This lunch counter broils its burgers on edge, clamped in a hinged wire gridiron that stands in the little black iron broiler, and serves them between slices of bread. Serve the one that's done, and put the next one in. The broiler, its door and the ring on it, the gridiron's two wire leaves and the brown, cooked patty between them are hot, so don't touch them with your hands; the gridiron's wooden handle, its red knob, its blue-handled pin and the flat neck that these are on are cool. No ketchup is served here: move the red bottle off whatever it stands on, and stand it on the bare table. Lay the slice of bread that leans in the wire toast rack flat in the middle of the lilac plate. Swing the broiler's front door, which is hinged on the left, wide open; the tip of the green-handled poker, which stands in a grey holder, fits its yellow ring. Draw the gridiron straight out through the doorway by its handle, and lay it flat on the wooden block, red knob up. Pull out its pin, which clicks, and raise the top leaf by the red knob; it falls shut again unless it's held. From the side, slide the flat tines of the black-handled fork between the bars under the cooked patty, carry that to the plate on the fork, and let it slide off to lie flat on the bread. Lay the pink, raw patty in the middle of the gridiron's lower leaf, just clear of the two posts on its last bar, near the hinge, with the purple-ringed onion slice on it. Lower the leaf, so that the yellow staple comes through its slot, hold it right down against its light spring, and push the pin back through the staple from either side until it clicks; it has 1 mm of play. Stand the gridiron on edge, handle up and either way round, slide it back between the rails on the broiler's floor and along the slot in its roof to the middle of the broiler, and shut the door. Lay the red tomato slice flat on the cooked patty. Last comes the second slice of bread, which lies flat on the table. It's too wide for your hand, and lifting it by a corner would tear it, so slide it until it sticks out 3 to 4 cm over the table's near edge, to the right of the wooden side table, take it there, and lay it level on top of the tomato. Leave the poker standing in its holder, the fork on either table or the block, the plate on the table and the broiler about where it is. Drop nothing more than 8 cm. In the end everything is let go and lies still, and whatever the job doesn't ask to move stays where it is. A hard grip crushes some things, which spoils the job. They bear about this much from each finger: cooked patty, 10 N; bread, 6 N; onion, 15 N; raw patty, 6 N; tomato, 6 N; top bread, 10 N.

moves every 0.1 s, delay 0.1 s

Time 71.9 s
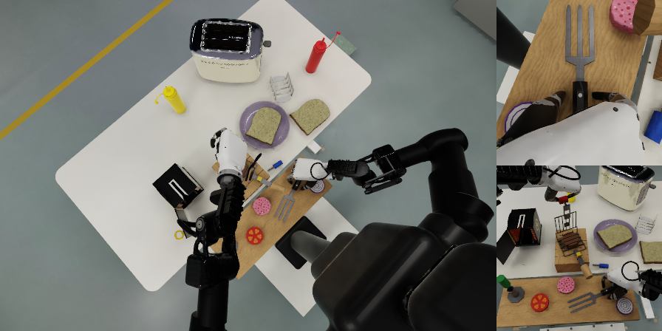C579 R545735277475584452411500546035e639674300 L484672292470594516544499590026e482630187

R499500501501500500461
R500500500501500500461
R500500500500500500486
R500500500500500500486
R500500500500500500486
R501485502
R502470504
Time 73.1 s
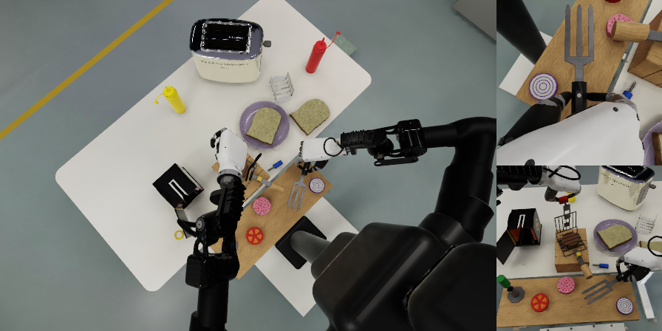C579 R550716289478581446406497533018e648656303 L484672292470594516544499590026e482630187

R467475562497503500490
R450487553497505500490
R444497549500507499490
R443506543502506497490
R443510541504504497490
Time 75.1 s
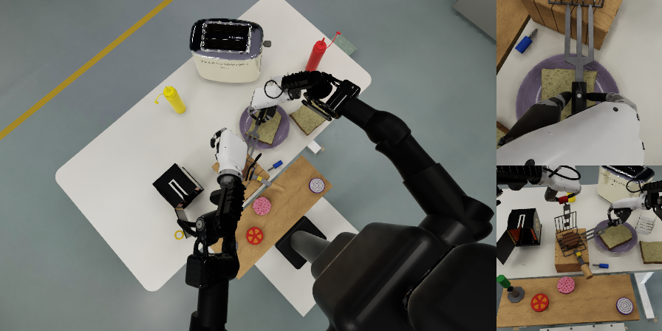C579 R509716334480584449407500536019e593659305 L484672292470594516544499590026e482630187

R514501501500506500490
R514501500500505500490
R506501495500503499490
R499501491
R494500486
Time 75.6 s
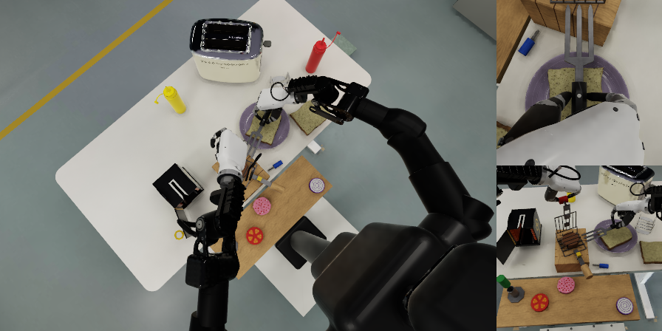C579 R513716333477584452410500543019e603660308 L484672292470594516544499590026e482630187

R493501483
R491501479
R490501477
R489500474
R489500475
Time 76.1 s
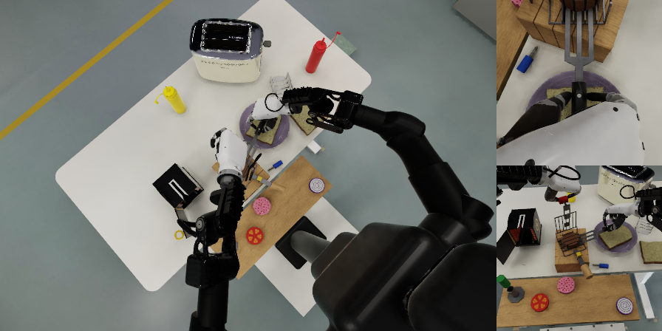C579 R509716325477584452410500543019e604662307 L484672292470594516544499590026e482630187

R489501475
R489501475
R493501484
R498500494
hold
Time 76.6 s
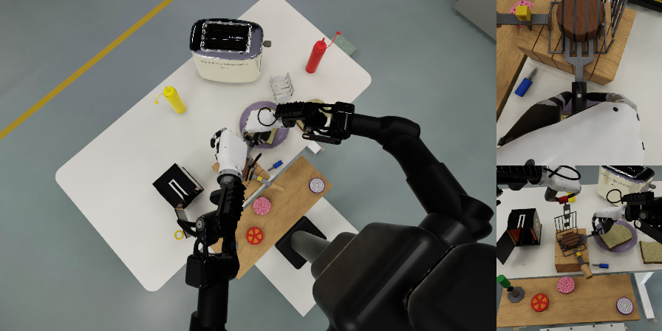C579 R504716313477584451409500542019e602665306 L484672292470594516544499590027e482630187

hold
R504493500
R508486499
R514487506
R518490512
R520495524
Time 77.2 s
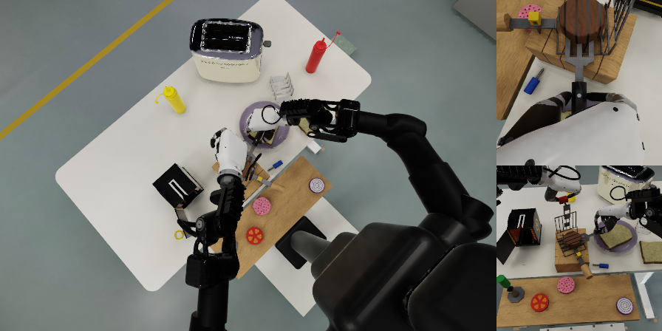C579 R508711314477584451409500542019e605663308 L484672292470594516544499590027e482630187

R520497532
R520499539
R519499539
R517499536
R516499533
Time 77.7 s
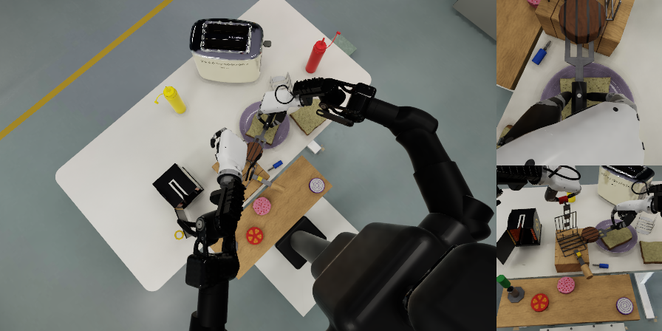C579 R517711330477584451409500542019e610659309 L484672292470594516544499590027e482630187

R509498520
R503499508
hold
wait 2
R510500502500506500490
R519500503500513500490
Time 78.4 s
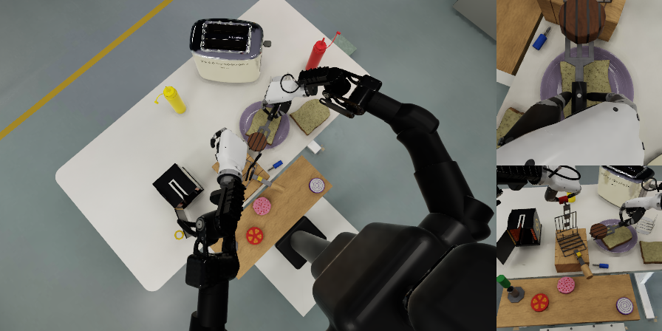C579 R520710337476584452410500544019e611658310 L484672292470594516544499590027e482630187

R531502507500518500490
R535504508500521499490
R534510512501522498490
R530514515502521497490
R526517517502519497490
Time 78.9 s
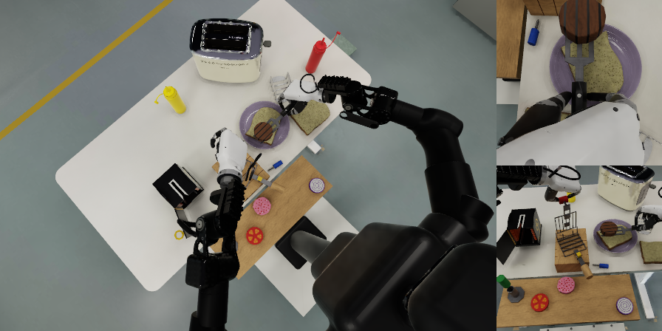C579 R533711341463585462428500570019e627661309 L484672292470594516544499590027e482630187

R522518519503518497490
R514511513504514493490
R507503506505509490490
R498493500507502489490
R496489498507500488490
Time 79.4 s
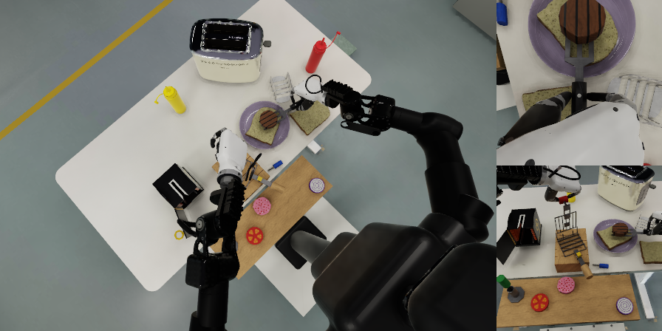C579 R543718349466592481452500588019e627662308 L484672292470594516544499590027e482630187

R494486497507499488490
R494485497507499487490
R499480506511501486490e449397501
R503476511513502484490e444407490
R506477515512503488490e458433488
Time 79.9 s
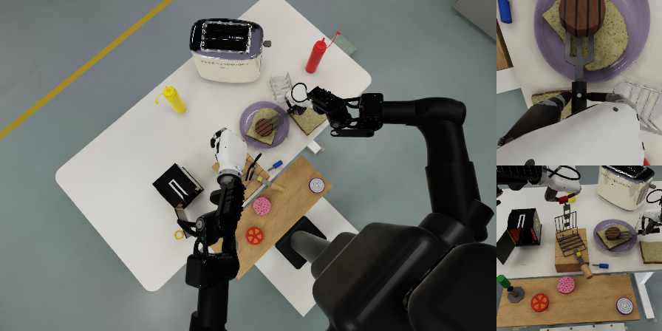C579 R539716344481597485449503586019e617645312 L484672292470594516544499590027e482630187

R506479517510503493490e476460490
R509487515505500498490
R516498509
R523499512
R523499512e512489498
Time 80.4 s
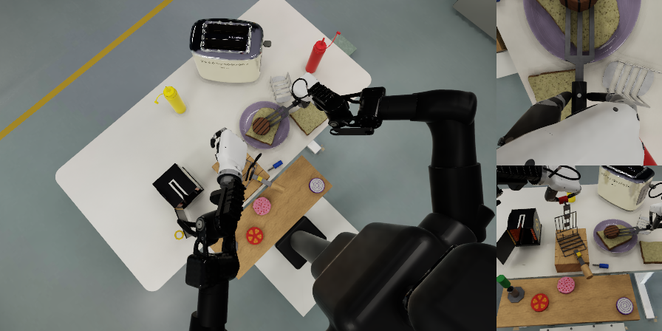C579 R545710350491600495451500587019e609628309 L484672292470594516544499590027e482630187

R523499511e510488498
R521497512
R512498507
R506500502
hold
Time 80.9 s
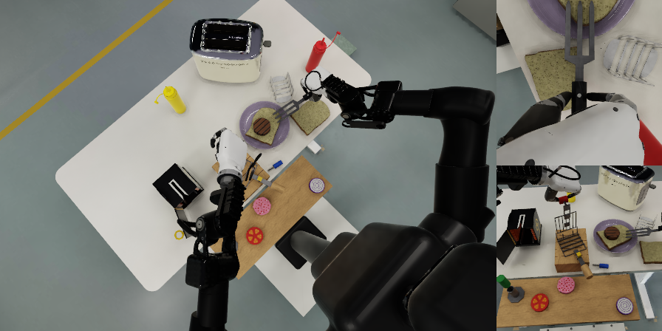C579 R553710355491600495451500587019e614625309 L484672292470594516544499590027e482630187

hold
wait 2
R493490500503495497490
R485481501507490493490
R475470501510485491490
R472465501512482489490
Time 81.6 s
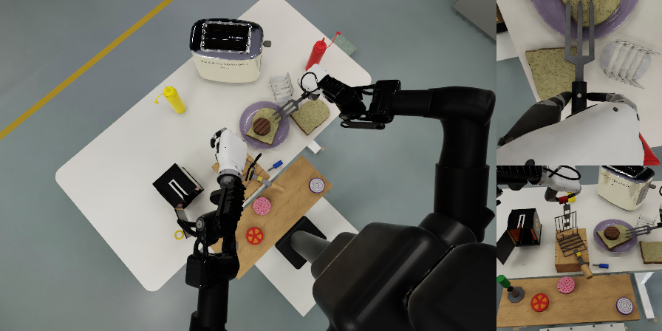C579 R551706355497600500445499584019e613623308 L484672292470594516544499590027e482630187

R465470493511483490490
R461479485510485491490e467486486
R459487478509486491490e463490484
R459489476509487491490
R459490476508487492490
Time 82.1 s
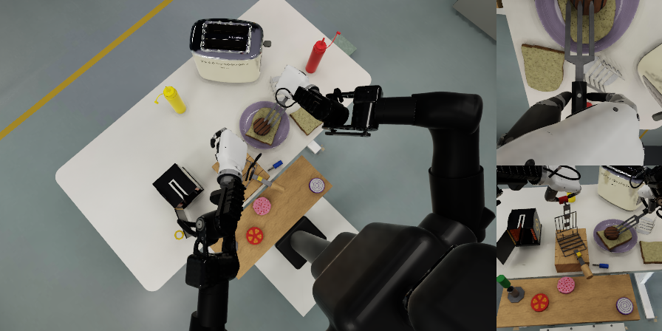C579 R532693349513597521422497562019e598616301 L484672292470594516544499590027e482630187

R458490476508487493490
R463494478507489494490
R468498480506491494490
R482509488504495497490
R492519494
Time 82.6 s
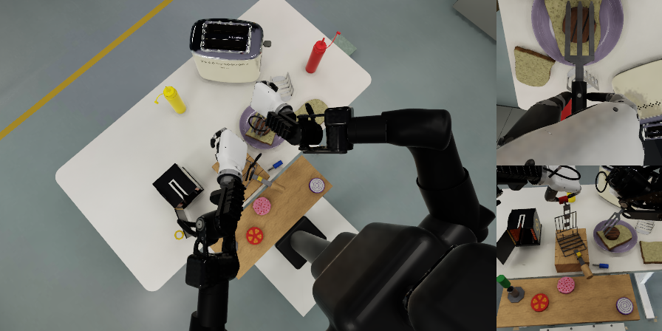C579 R516690339519592535412500547019e584616294 L484672292470594516544499590027e482630187

R502518502
R505510505
R507503509
R508502509
R508501509
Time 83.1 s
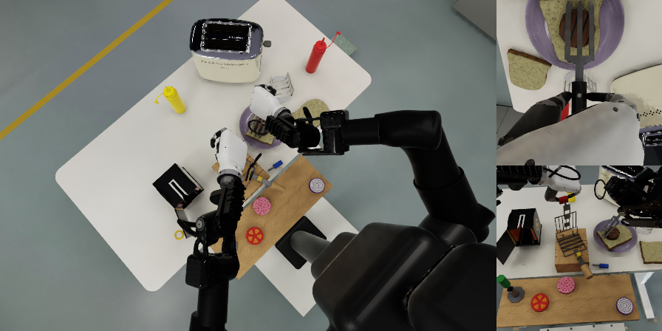C579 R516696340518591537411500545019e583619294 L484672292470594516544499590027e482630187

R508501509
R504495503e501493496
R500490496e498490493
R496480495
R498477498
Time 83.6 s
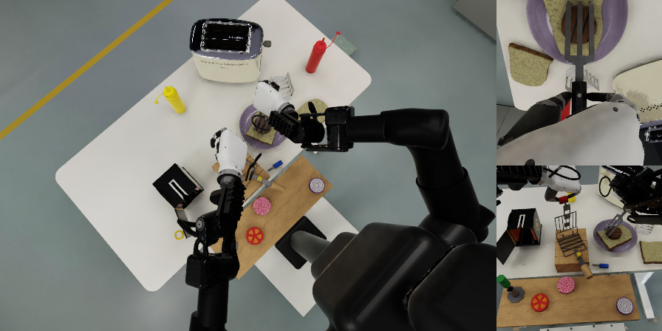C579 R518693342519591537411500546019e584616294 L484672292470594516544499590027e482630187

R499484500
R500494500
hold
hold
hold
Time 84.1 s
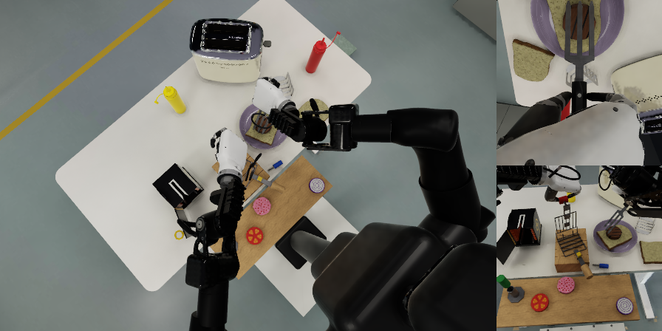C579 R517688341519591537411500545019e586613293 L484672292470594516544499590027e482630187

hold
R510506492493500501490
R520512483487500503490
R532518474481500505490
R539522466476499506490
R543525460476498507490
R542527457478497507490
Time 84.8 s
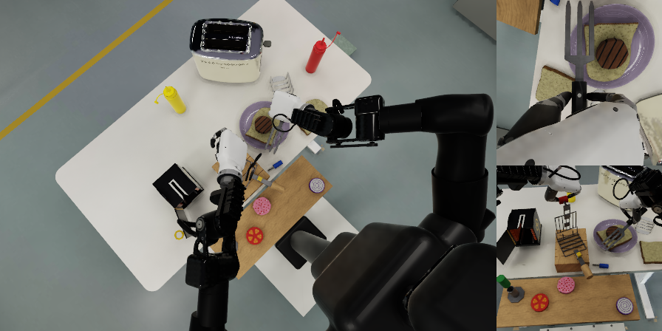C579 R531697328512599508410507543019e601612300 L484672292470594516544499590027e482630187

R539531453482494506490
R535532451485493507490e540520514
R526536446484497509490e530528514
R519540446483502511490
R508539443483506511490
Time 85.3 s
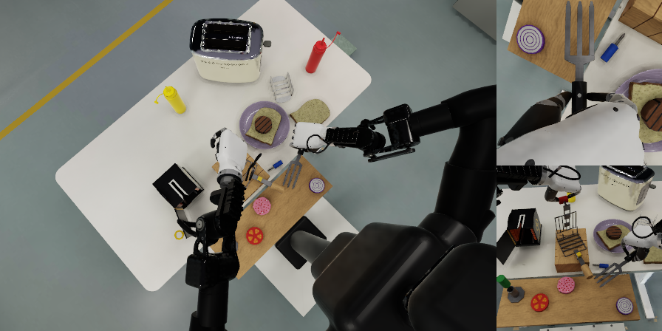C579 R546711306499598481406505533019e620618306 L484672292470594516544499590027e482630187

R501538441481510510490
R495532446484508507490
R495527455487506504490
R496525472493503503490
R500527487497501501490e496533502
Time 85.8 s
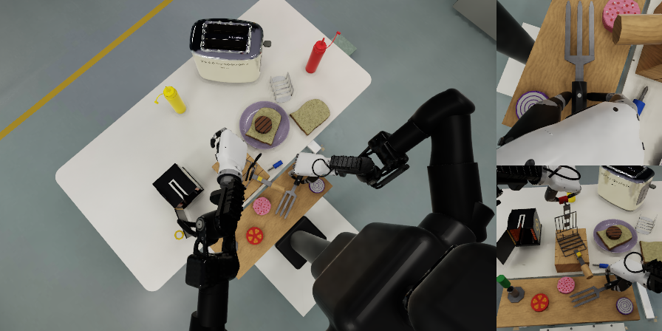C579 R545728279477587456411499545019e613637311 L484672292470594516544499590027e482630187

R501521496e504526501
R502515499
R500508500
R499503499
hold
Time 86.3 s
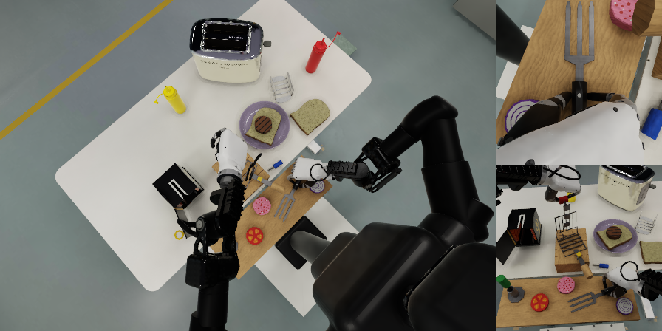C579 R545735278476586455411499546019e612646312 L484672292470594516544499590027e482630187

hold
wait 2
R501501500500500500520
R501501500500500500520
R501501500500500499515
R500500501500500500505
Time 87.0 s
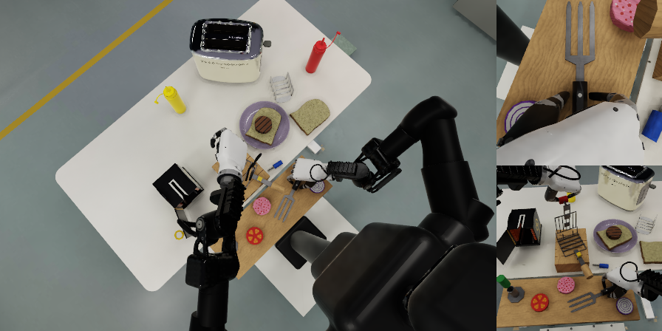C579 R545735277476586455411500546026e612647312 L484672292470594516544499590027e482630187

hold
hold
hold
R500486500500500500512
R501473500500500499512
R508467499504490499514
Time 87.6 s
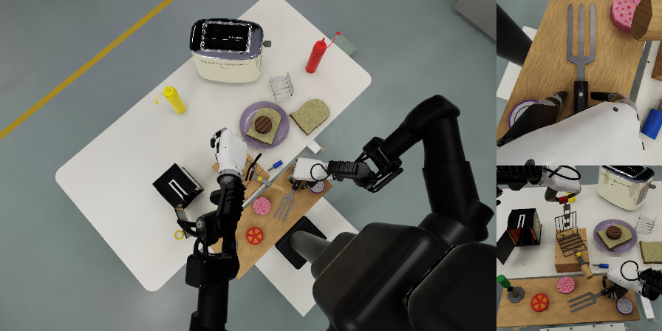C579 R546732277477586455411500546033e614644311 L484672292470594516544499590027e482630187

R516469499509479499511e529468497
R518473500510474500512e531471495
R515476499510473502509
R506478496510473504511
R499479492509473506509
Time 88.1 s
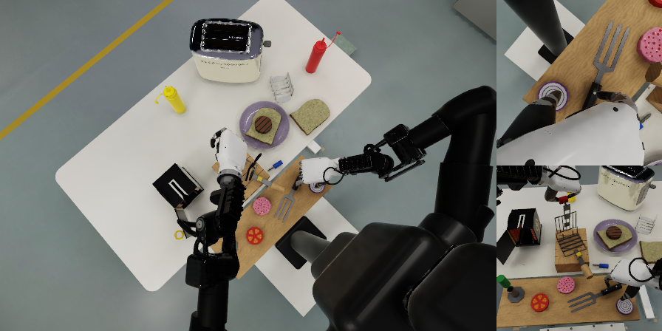C579 R553719275494592462400496505049e624630310 L484672292470594516544499590027e482630187

R489482488512474508511
R481484485514476510509
R475489477518478509513
R472493474522482508511
R472503472526485505512e442508497
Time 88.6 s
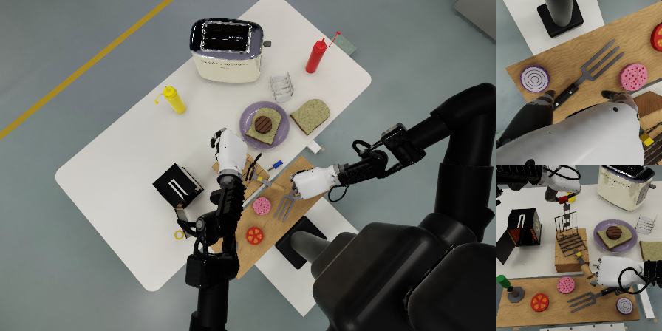C579 R544711268492599487409487461063e617626308 L484672292470594516544499590027e482630187

R473511474528488504509e432517491
R471525481523489504506
R468536490520488504500
R473536501513491504500e474539493
R480530503505493504500e494535501
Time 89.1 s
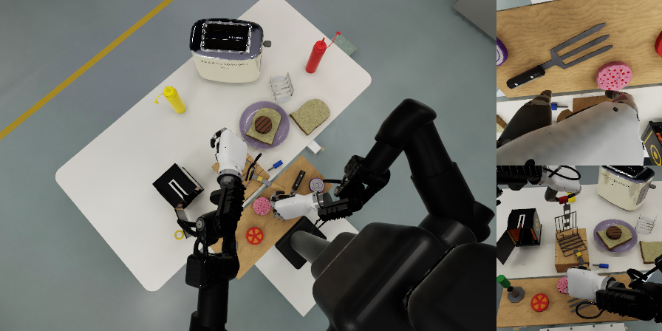C579 R530719262482595526418500442071e589634304 L484672292470594516544499590027e482630187

R491518505
R499506500
R500500498
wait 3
R490501493501500501500
R480503488503500502500
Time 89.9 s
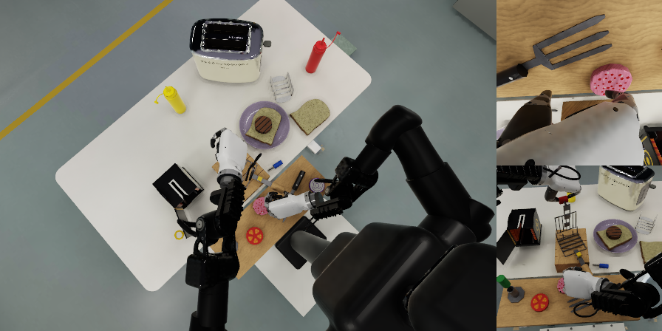C579 R524727263477593530422500438071e587643303 L484672292470594516544499590027e482630187

R486502491502499502500
R488503492501499502500e497516497
R485504493502500502500e496519496
R486505492
R492503494501500501500
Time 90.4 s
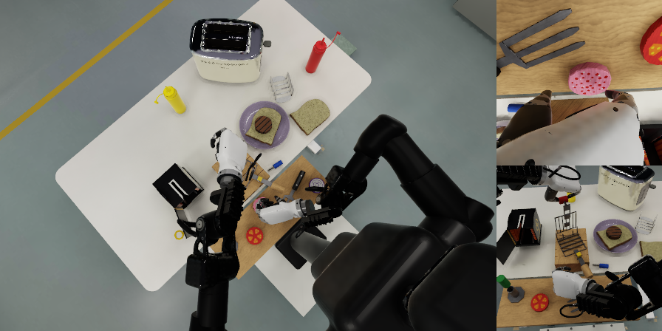C579 R516728258473591533422500437071e582649300 L484672292470594516544499590027e482630187

R496505498
R497508500
R497509501e502512500
R497508501e503512500
R498508501
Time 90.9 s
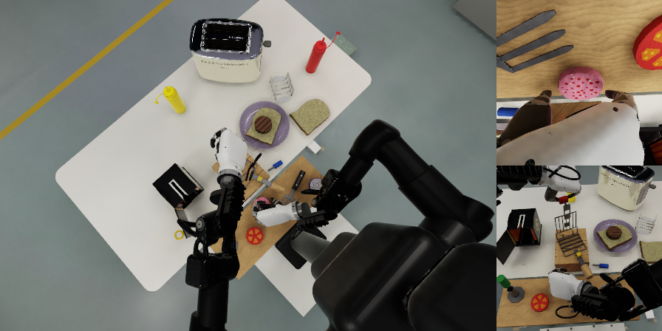C579 R514731257472590534423500437071e581653299 L484672292470594516544499590027e482630187

R498507501
R498506500
R499504500
hold
hold
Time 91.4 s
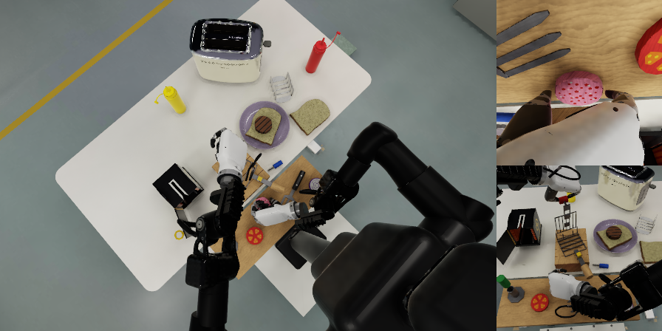C579 R513734257473590533422500437071e581655298 L484672292470594516544499590027e482630187

hold
R500502501
R500502500
R501502500
R500503500
R500503501
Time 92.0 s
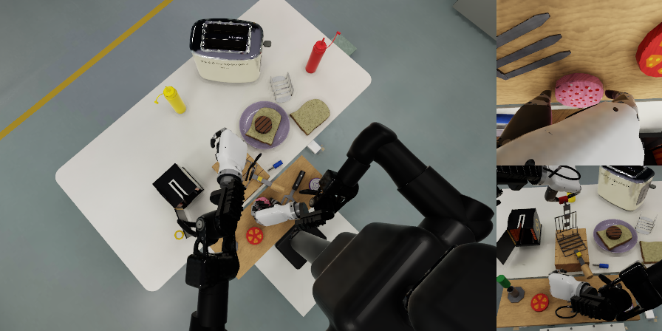C579 R513735257473590534422500437071e581656298 L484672292470594516544499590027e482630187

R500502500
R500502500
R499503501
R499503501
R500500500
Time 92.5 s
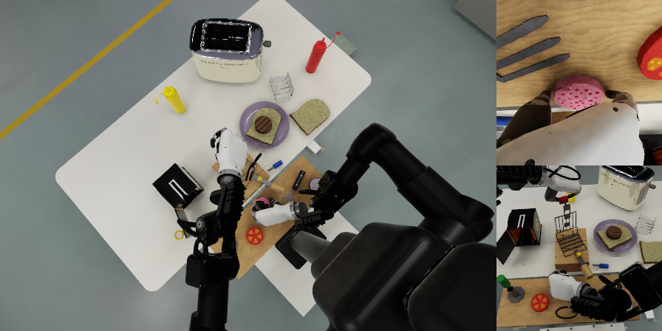C579 R513736257472590533422500437071e581657298 L484672292470594516544499590027e482630187

R500500500
hold
hold
hold
R500498501
R501496502
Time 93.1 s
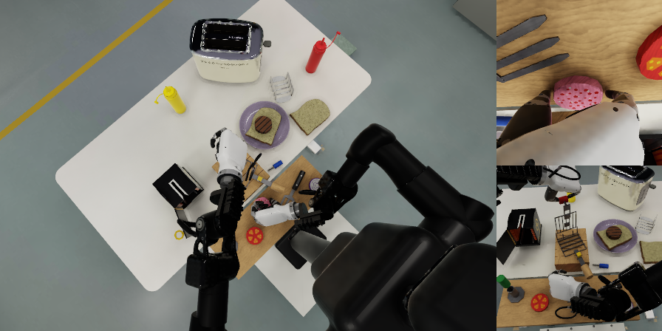C579 R513736257472590534422500437072e580657298 L484672292470594516544499590027e482630187

R501496502500500500485
R500498501500500501485
R500499500500500501495
hold
hold
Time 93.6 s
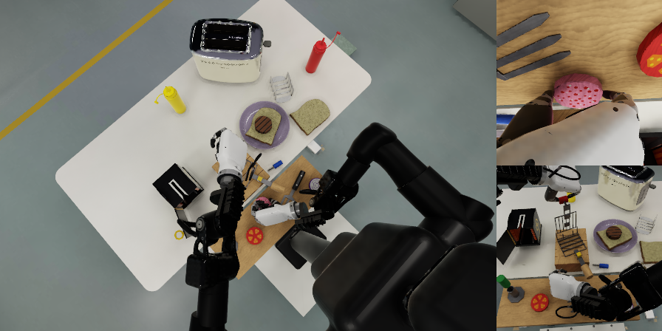C579 R513735257472590534422500437063e581655298 L484672292470594516544499590027e482630187

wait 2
R499484501502500500500
R499469500503500500500
R495460500506498501500
R494461501508496500500
R495476500505497500500
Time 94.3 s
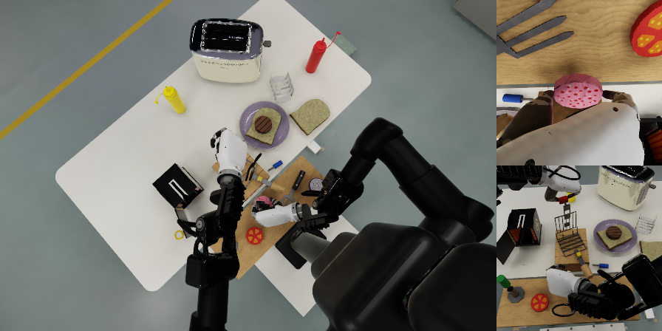C579 R513723258472588539423504436063e580649299 L484672292470594516544499590027e482630187

R497491500
hold
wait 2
R496487502501497502500
R492473505503493503500
R485463522504490503500
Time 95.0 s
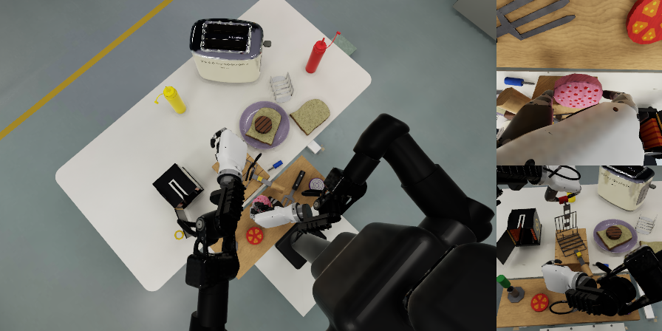C579 R511716258469586541426506433063e581641299 L484672292470594516544499590027e482630187

R481459536503487502500
R479471553502493503500e523464505
R479485559500499505500e515481503
R485501549499502504500
R489509539499503504500
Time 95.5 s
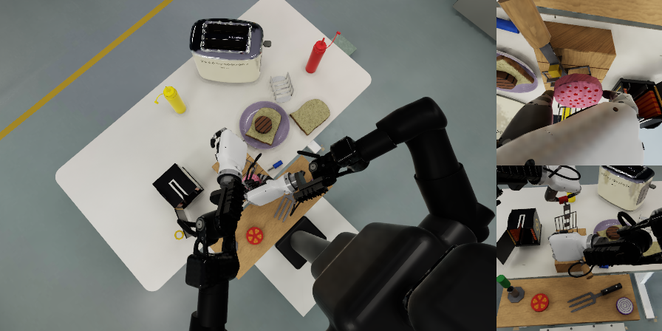C579 R502704277459584537437503423063e589627302 L484672292470594516544499590027e482630187

R490514524
R487514516e484503492
R487513507e479499488
R487510505
R490508503
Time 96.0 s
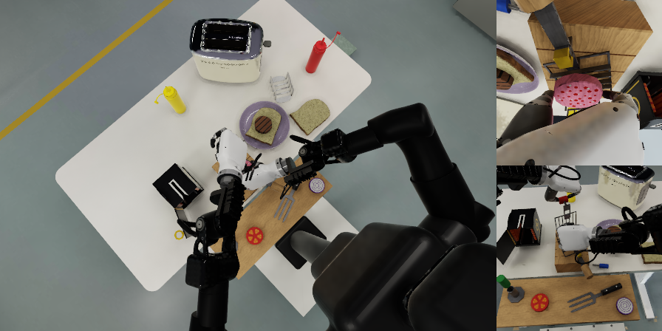C579 R496710287458583537435500424063e585630301 L484672292470594516544499590027e482630187

R495509502
R498506501e491498493
R499503500e493495494
R498499500
hold
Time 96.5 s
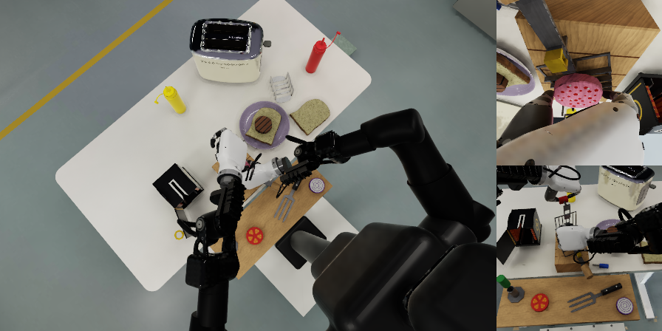C579 R494713287458583537435501424063e582631298 L484672292470594516544499590027e482630187

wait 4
R500500500499500500514
R500500500499500500514
R500500501500500500506
hold
hold
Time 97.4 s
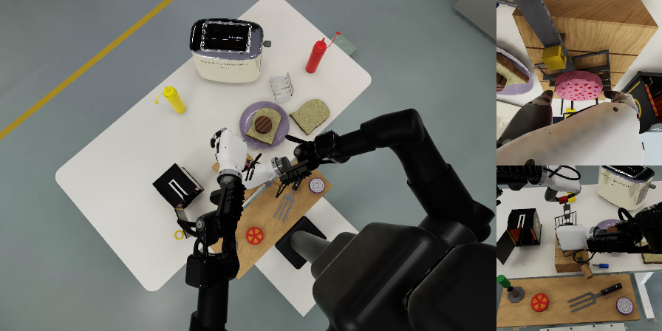C579 R494712287458583536435500424067e582630299 L484672292470594516544499590027e482630187

hold
R511492495
R521482490
R537477483
R549476479499501499500e527463500
R561485491492505492500e538466503
